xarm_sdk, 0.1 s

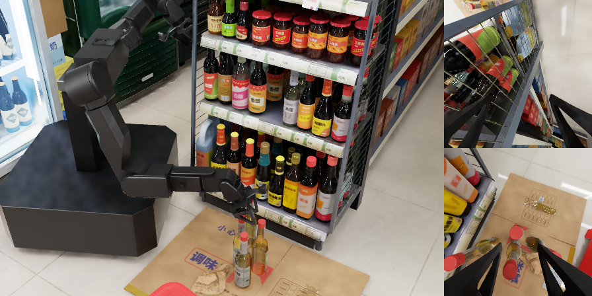R 556 -288 277, 56 -6 -83, -9 -100 1, 62. L 264 296 662, 55 -1 -83, -58 72 -39, 99. Camera 582 -1615 1467, -8 82 -56, 99 10 0
right.set_servo_cartesian([556.3, -288.4, 277.2, 179.2, -34.2, -4.5])
right.set_gripper_position(523)
left.set_servo_cartesian([264.3, 295.6, 662.5, -154.9, 22.9, -130.9])
left.set_gripper_position(845)

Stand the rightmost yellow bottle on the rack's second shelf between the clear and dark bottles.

right.set_servo_cartesian([564.5, -284.4, 265.4, 179.3, -33.8, -4.1])
right.set_gripper_position(516)
